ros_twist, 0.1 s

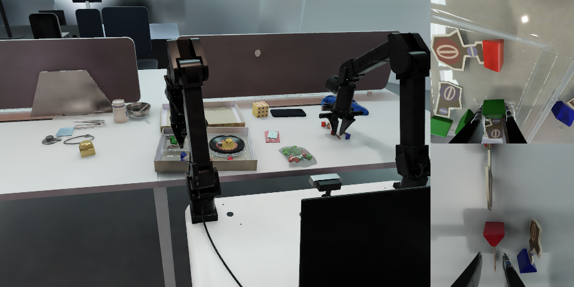R 349 -261 25, -2 -1 -100, 0 -100 1, 24. L 358 345 24, -2 -1 -100, -99 -12 2, 21. Camera -619 366 559, 87 -13 -48, -15 -99 0

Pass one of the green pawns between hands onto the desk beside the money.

right_twist: {linear: {x: -0.018, y: 0.034, z: 0.104}, angular: {x: 0.22, y: -0.16, z: -0.14}}
right_gripper: {position: 0.024}
left_twist: {linear: {x: -0.002, y: -0.052, z: 0.116}, angular: {x: -0.06, y: 0.13, z: 0.20}}
left_gripper: {position: 0.008}
